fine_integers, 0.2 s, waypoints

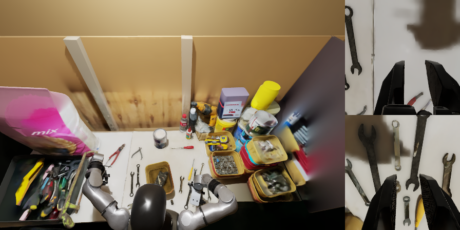R 173 -208 87, -9 4 -100, 23 97 2, 23. L 206 336 132, -18 -4 -98, -18 98 -1, 22. Camera -50 -61 1051, 66 0 -75, 3 -100 2
17286,-20763,8673,-3487,-30302,-400,2302,20607,33588,13191,2640,-29496,347,2151

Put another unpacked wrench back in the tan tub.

16680,-21511,7689,-3401,-30160,-138,2276,20605,33590,13194,2638,-29500,347,2066
